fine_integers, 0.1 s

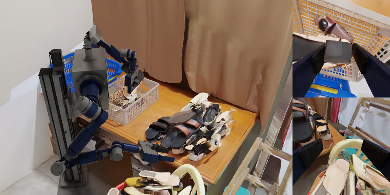R 395 -405 163, 94 -1 -35, 9 -96 27, 86. L 247 250 190, -8 15 -99, -47 -88 -10, 50. Camera 113 -1492 1312, 12 82 -56, 99 -14 0
39542,-40507,16271,24250,3454,16713,8600,24701,24965,18955,-29178,7287,1670,5020

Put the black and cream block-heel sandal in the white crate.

39542,-40506,16271,24227,3460,16717,8600,24532,25053,17805,-29149,7320,1759,860
